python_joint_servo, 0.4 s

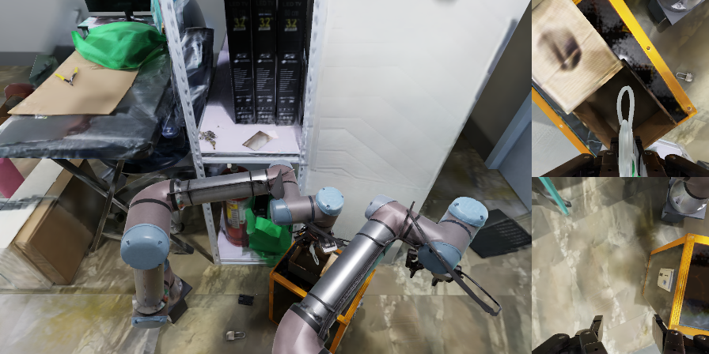R joints -99 -81 -86 -103 90 -18, 390 -509 602, 0 0 -100, -17 99 0, 56. L joints -137 -103 -74 -96 101 -98, 336 -163 538, 12 16 -98, -79 62 0, 19. Camera -258 -392 1472, 59 41 -70, 58 -82 0
right.servo_j([-1.729, -1.415, -1.500, -1.802, 1.572, -0.321])
right.gripper.move(0.056)
left.servo_j([-2.385, -1.791, -1.285, -1.671, 1.763, -1.714])
left.gripper.move(0.019)

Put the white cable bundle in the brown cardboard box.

left.servo_j([-2.391, -1.807, -1.304, -1.638, 1.764, -1.718])
left.gripper.move(0.000)
